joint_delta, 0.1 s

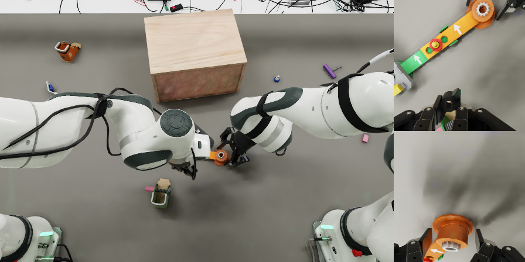R joints 42 17 7 -143 81 154 43, 273 -129 21, -18 50 -85, -94 -34 0, 66. L joints -46 11 -21 -129 8 139 -29, 206 30 121, 1 2 -100, -70 -72 -2, 23. Camera -60 -3 1028, 40 -3 -92, -3 -100 2

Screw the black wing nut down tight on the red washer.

R500500500500500500500501 L500588529571523517458477
